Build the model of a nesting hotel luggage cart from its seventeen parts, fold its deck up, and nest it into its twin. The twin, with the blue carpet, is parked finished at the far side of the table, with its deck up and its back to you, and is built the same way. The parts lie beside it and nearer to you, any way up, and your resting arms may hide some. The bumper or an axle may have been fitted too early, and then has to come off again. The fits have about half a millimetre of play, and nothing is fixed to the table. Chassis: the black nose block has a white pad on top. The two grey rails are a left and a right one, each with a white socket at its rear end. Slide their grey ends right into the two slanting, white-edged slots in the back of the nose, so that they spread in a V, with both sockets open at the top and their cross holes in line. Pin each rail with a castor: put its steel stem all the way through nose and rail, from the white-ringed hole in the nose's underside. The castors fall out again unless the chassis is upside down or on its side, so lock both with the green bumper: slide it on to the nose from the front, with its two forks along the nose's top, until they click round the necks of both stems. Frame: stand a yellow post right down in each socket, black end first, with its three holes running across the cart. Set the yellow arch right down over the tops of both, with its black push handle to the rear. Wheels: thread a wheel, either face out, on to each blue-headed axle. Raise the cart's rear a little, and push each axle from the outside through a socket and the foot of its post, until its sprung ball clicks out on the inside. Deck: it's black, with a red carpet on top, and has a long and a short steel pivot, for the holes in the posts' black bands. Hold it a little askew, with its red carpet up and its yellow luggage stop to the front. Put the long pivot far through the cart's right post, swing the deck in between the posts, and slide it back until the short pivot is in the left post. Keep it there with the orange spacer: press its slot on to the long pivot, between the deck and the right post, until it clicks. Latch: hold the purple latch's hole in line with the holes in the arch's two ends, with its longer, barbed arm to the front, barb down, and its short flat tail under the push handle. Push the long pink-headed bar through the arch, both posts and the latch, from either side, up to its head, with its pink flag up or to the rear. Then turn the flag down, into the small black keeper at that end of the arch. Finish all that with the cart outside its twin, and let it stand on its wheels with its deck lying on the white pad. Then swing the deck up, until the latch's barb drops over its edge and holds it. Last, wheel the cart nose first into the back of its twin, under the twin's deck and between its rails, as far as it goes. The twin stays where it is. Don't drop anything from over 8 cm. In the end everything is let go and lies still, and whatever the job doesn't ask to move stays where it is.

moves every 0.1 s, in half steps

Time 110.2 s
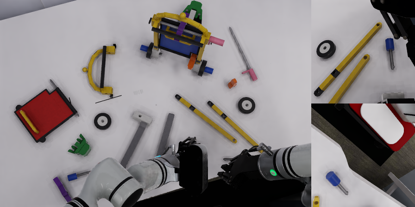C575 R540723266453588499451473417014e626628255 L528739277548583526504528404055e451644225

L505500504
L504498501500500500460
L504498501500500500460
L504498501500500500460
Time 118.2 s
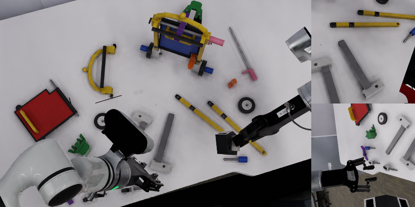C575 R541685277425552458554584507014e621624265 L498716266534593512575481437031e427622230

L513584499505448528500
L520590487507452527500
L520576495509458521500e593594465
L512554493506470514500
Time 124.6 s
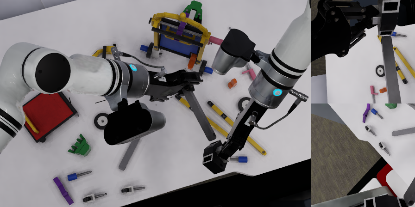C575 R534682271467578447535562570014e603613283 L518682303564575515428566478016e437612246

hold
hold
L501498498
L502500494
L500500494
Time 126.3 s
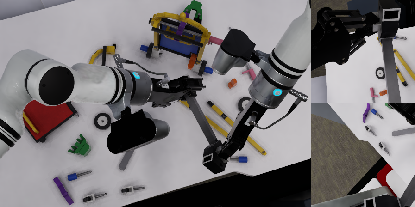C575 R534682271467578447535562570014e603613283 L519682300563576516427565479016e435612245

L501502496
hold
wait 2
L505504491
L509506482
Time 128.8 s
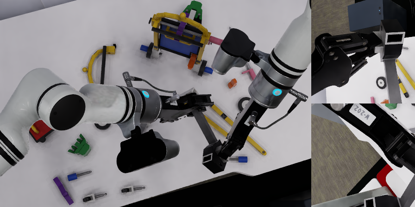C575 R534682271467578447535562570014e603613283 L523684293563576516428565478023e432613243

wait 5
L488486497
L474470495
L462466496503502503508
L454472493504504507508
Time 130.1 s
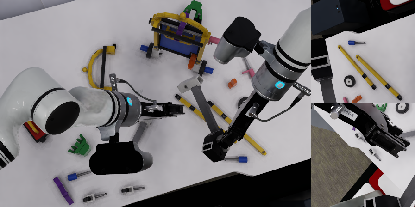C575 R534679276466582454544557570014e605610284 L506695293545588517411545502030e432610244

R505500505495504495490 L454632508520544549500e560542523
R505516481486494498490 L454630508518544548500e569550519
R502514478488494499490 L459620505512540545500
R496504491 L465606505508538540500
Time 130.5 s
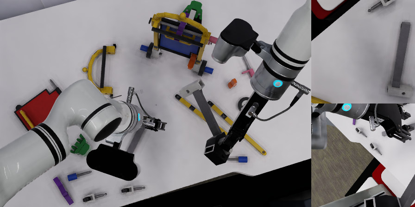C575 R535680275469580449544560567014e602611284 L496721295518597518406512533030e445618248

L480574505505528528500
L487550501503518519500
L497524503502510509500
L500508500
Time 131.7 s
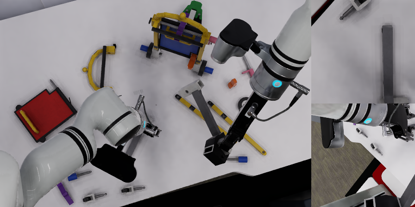C575 R534680275468580449543560567014e602611285 L493731294509598518410501544030e452622248

L481528464
L478534459
L482534468
L486530482
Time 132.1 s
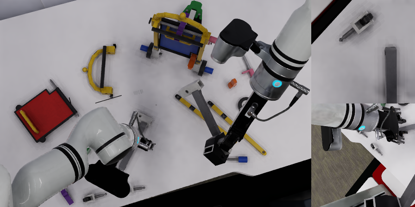C575 R534680275468580449543560567014e602611285 L490737288509598518410500544030e449626245

L496528493e507530481
L499530498e516532481
L501528498498498499492
L502524501498498499492
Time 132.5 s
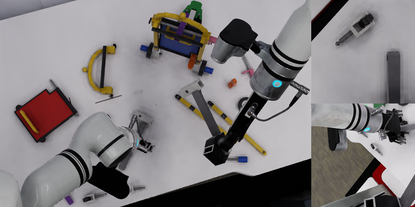C575 R534680275468580449543560567014e602611285 L489742288509598518410500544026e451630242

L502514501500500500494
L502506499
L498502499499500502477
L499502498500500500477
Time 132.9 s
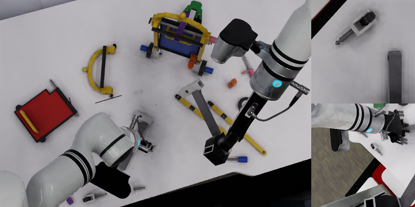C575 R534680275468580449543560567014e602611285 L490743288509598518410500544016e453631242

L498500499500500500485
L498502499500500500485
L496502499499500502485
hold
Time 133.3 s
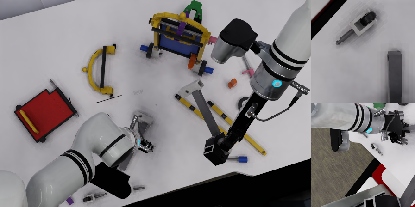C575 R534680275468580449543560567014e602611285 L490743288509598518410500544016e452630242

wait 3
L498480499
L498462499
L499440510505496491490
L499430518509490484490
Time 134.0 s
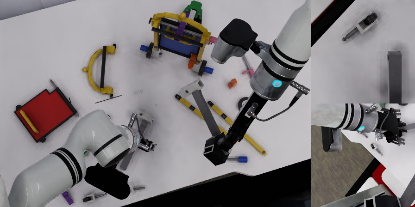C575 R534680275468580449543560567014e602611285 L491735288512597519409503542016e445627242

L493410533513480466490
L496390543517474453490
L489374553518468443490
L494366552518466436490e412486413
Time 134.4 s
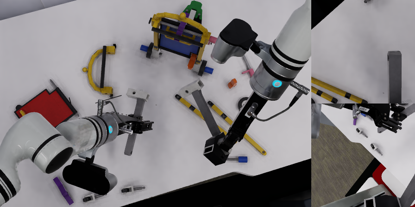C575 R534680275468580449543560567014e602611285 L491712297540585534409531527016e427622232

R480502505497514497490 L493362554513466431490e435500411
R462504508494526492490 L494364550510470428490
R430508514491544487490 L494374550505472431490
R406512516486558482490 L497388541501476436490
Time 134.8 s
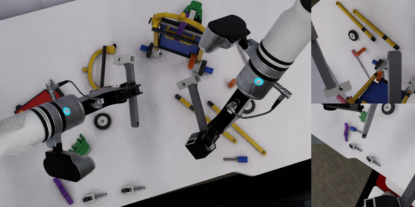C575 R524682277462580454565559549014e599612285 L490686307566557550429569516015e419625217

R396512515483560485490 L505418518501486452490
R398510515483560487490 L508444502499492465490
R424508512486544490490 L509478484499496481490
R448506506491526495490 L509498474500498494490
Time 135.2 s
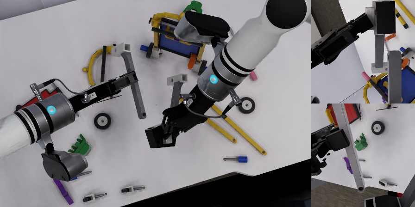C575 R507683280453579461582556514014e592614286 L491677307573542553444582512015e421630212

R477504502497512497490e488512497 L508504479e504514476
R492502498 L502500494e505510489
L501496502
L502496501
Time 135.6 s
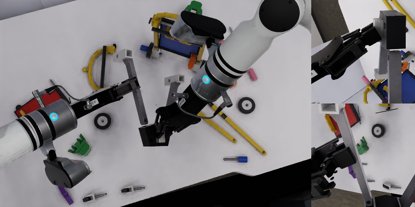C575 R504684280453579462583555511014e590615286 L492677305573542553444582512016e422631209

L502496501
L501496502
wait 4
L499500498
L499500496502498501490
L498500493
L498502493
L497504495
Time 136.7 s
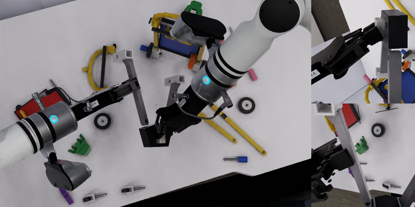C575 R504684280453579462583555512014e590615286 L492676304573542555444582512016e421632208

L500504494
L500504494
L500504492502500501490
L500504494
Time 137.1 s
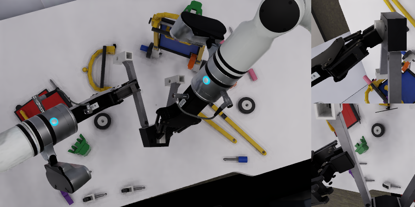C575 R505684280453579462583555512014e590615286 L492677303573541555444582513016e421632207

L502504494
L502502494
L502504494
L502504492
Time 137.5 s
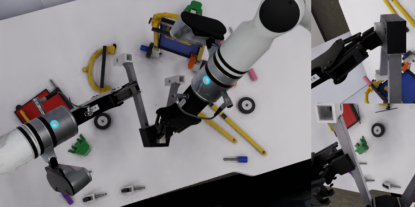C575 R505684280453579462583555512014e590615286 L492677303573541555444582513016e422632206

L502504492
L502504492
L502504494
L501502496
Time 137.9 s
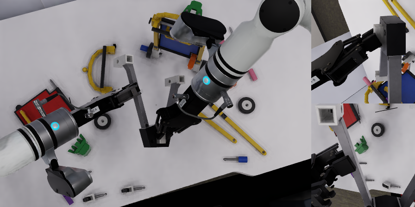C575 R505684280453579462583555512014e590615286 L492677302572541555444582513016e422633205

L501502496
hold
hold
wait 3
L503504490
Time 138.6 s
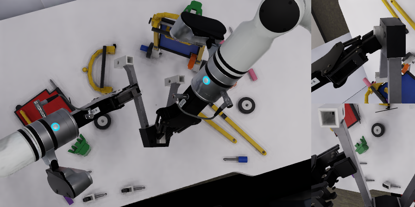C575 R505684280453579462583555512014e590615286 L492678302573541555444582513016e422633204

L505506483
L506510477
L504508476
L503508482498498499490
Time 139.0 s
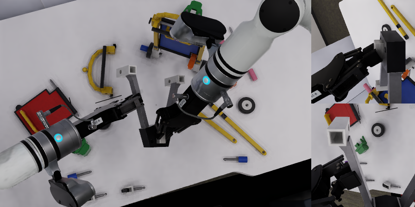C575 R505684280453579462583555512014e590615286 L493679297573541555444582513016e422633201

L501504490
L500504494
L502504494
L502504492
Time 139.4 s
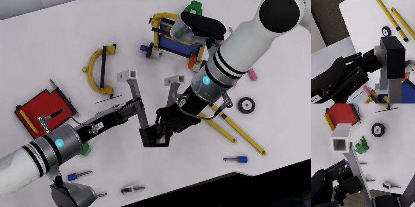C575 R504684280453579462583555512014e590615286 L494680295572541555444582512016e422634199

L502502494
hold
hold
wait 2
L501502498500500500514
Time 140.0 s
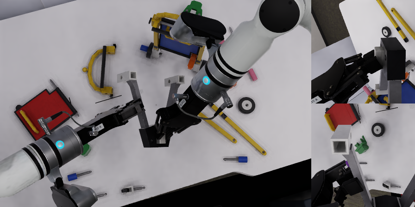C575 R505684280453579462583555512014e590615286 L494680295572541555444582512016e422634199

L501502498500500500507
L500502500500500500506
hold
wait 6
L486490490
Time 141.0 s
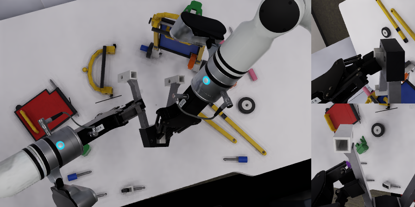C575 R505684280453579462583555512014e590615286 L493680295572541555444582512023e421633198

L472482480
L463492467490498497508
L462506458481494493508
L468544450456486486506
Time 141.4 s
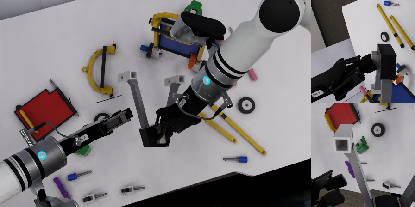C575 R505684280453579462583555512014e590615286 L487680288572544553448585501030e419630194

L474576443435478480500
L476602435423472479500e495494503
L475610433417466479500e501502511
L478616430416462481500
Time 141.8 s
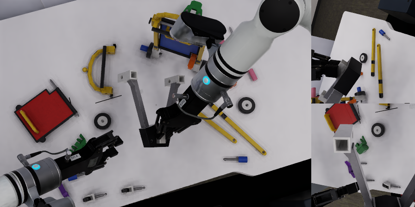C575 R505684280453579462583555512014e590615286 L482700275570559540469576443031e417629195

L479614432416460483500
L477612431416456487500
L479610432418454490500
L482598439429458495500
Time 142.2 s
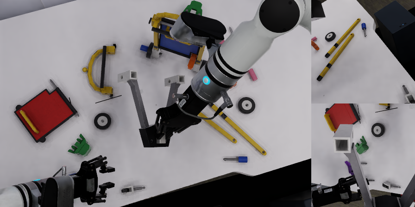C575 R505684280453579462583555512014e590615286 L477723262565572523501529404031e419630201

L486586446438462497500
L492560462457474498500e527526524
L495542474469482500500e524522517
L501518488486492498500
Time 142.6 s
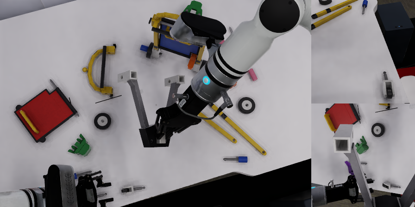C575 R505684280453579462583555512014e590615286 L475735255563577513519501402031e423634206

L501506496
hold
hold
hold
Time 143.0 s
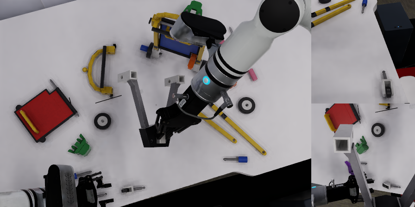C575 R505684280453579462583555512014e590615286 L475735255563577512519500402031e424635207

hold
L516502502
L529506506499504502500
L536512506
L531516507
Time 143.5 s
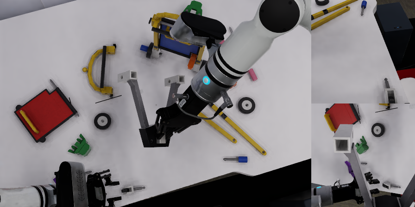C575 R505684280453579462583555512014e590615286 L480737256563577512517501402031e426636208

L524520503
L520520501
L516520500500502500493
L516520500498502499493
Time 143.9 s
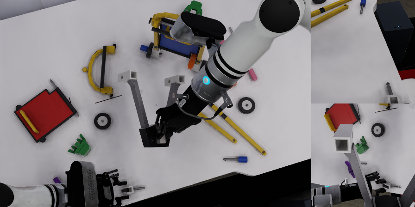C575 R505684280453579462583555512014e590615286 L484741256563577511517500401027e429638210

L510512501498500499494
L506502502
L500500500500500500475
L498500499500500500476
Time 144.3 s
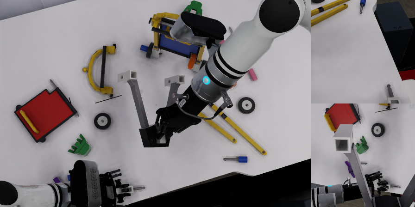C575 R505684280453579462583555512014e591615285 L485741257563577510517500401016e430639211

L498500499500500500484
L498500499500500500484
L500500500500500500484
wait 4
R503498497504494509490 L500482500
R506496493507488521490 L500464500
R514496487515480535490 L498446501498500499490
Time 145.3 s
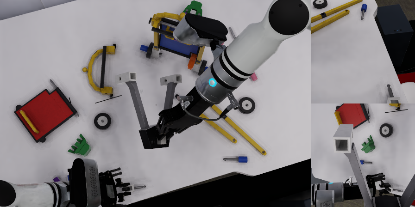C575 R505683279447576462575563521014e595618283 L485736257564577510517499402016e427636210

R517496482521472545490 L498438501494500498490
R523496477529468554490 L499416510488498497490
R522494473533468561490 L505396514481496493490
R524494467536470564490 L507376521478496490490
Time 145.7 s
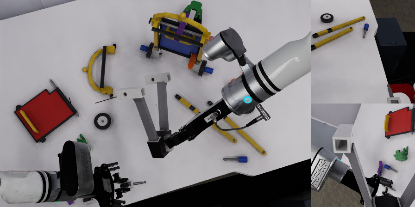C575 R509681276428559463535576554014e607628272 L486718259566575504521487403016e419627213

R524494467538474565490 L506368522476496489490
R522492467541478563490 L508364525475496491490e482448534
R521492469541482561490 L508364523475496491490e490454535
R518492472536486556490 L508382517479498492490
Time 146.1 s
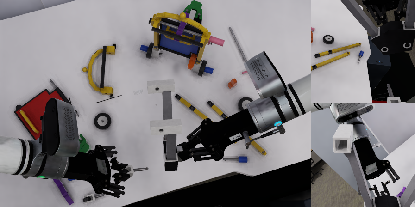C575 R514680270413535465491559581014e612638257 L488691264572569494524468408016e416616220

R515492475530490548490 L508398515481498493490
R507492481522496533490 L515432513485498496490
R504494485514498523490e484520477 L523454513490498497490
R502494492507498512490 L528484506
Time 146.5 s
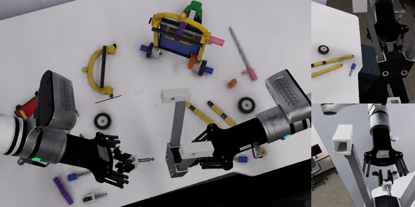C575 R516679268408521466477541588014e610643251 L491678266574566489525458413016e416611226

R500498494 L532500503
R499498498 L521506500
R497498495 L509502498
R497498495
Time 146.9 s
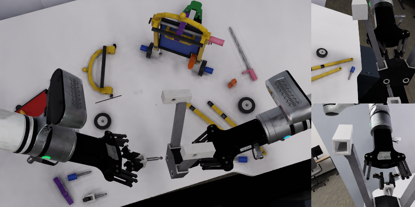C575 R516679268408521466477541588014e609643251 L494678267574566489524458412016e417611227

R499498496
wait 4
L504502501
L506502500502500499490
L506502500
L504504499
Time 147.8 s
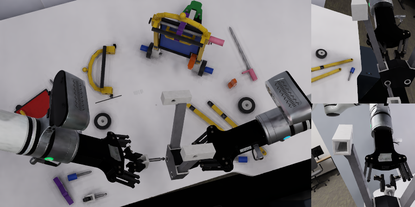C575 R516678267408520466476541588014e609643250 L495679267574566489524459412016e417612227

L504502501
L504502499501500498490
L504502499
L504502501
